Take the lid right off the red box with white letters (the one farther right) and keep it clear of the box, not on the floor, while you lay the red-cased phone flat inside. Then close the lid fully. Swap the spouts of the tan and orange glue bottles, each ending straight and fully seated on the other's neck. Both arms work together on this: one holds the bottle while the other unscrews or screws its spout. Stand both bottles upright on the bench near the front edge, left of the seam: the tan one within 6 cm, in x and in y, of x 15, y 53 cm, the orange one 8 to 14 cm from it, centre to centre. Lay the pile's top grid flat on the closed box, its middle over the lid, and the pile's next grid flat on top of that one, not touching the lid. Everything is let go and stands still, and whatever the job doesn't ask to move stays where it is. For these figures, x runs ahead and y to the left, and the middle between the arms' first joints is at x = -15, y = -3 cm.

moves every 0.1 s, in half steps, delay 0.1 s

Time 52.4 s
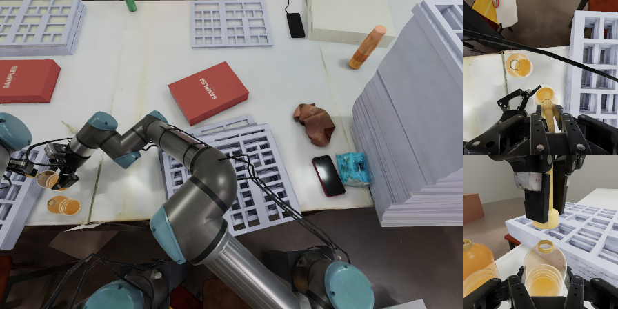C567 R345686303429547448441500581060 L348660305500600499400500506025

R500500500500500500460
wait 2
L500504500
L500508500
L500520500
L498532499
L498540499
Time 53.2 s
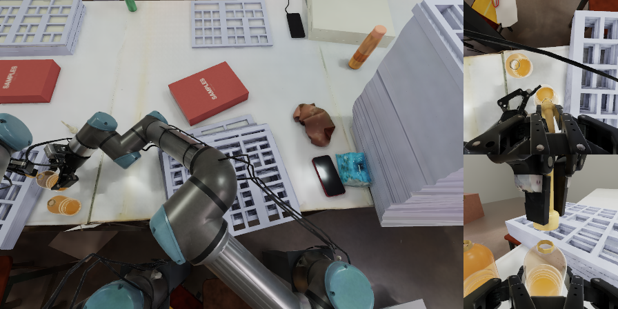C567 R345686303429547448441500581060 L348662305500600500400500506025

L498542499
L498538499
L498534499
L498530499500506500490
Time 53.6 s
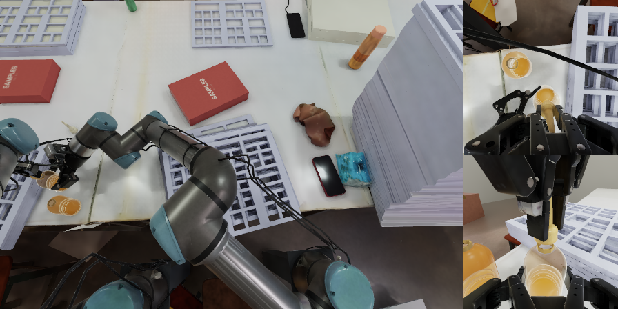C567 R345686303429547448441500581060 L348666305500600500400500506025

L498526499500510500490
L499520497500540500490
L499516497500568500490
L501510498500596500490
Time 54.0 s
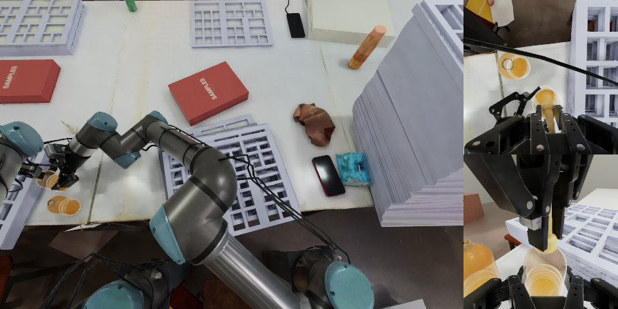C567 R345686303429547448441500581060 L347669305500600500401500516025

L501508498500616500490
L501506498500630500490
L501504498500636500490
L501504498500640500490
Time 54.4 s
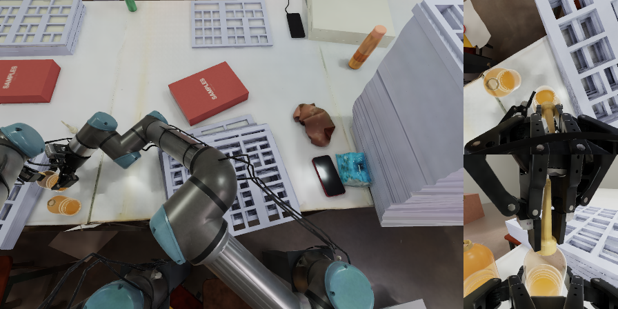C567 R345686303429547448441500581060 L347669305500600500420500561025

L501502498500642500490
L501502498500642500490
L501502498500642500490
L501502498500642500490
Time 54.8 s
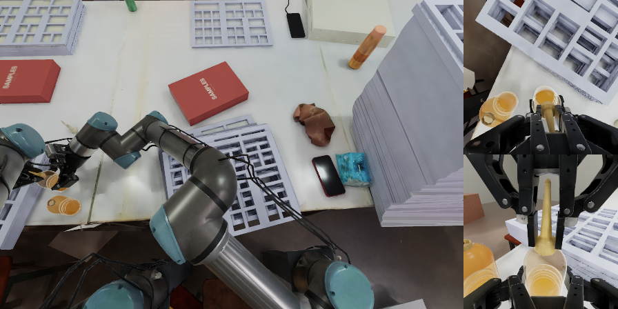C567 R345686303429547448441500581060 L348669304500600500468500595025

L501502498500642500490
L501502498500642500490
L499502497500642500490
L499502497499642502490
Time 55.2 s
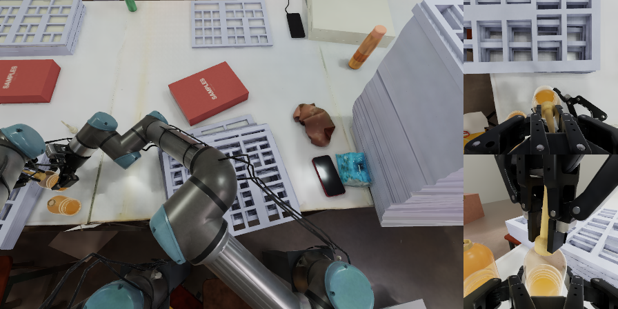C567 R345686303429547448441500581060 L347669305500600500527500596026

L499502497500642500490
L499502497499642502490
L499502497500642500490
L499500497500642500490
